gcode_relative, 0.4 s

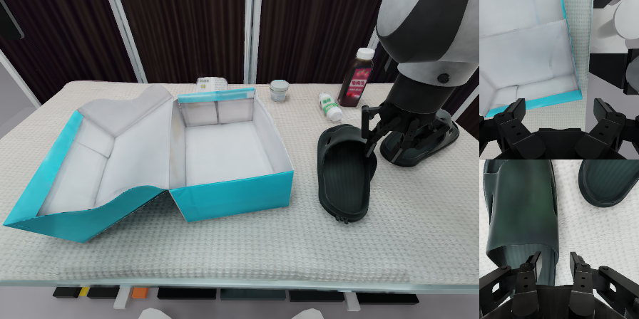R 403 -311 88, 0 -1 -100, -36 -93 1, 36. L 325 244 308, -4 -2 -100, -100 0 4, 85. Camera 81 -21 381, 71 -1 -70, -1 -100 0

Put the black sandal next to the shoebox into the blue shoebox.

T1 G91 G1 X-1.1 Y0.9 Z-22.4 A0.0 B0.0 C0.0 S35.8
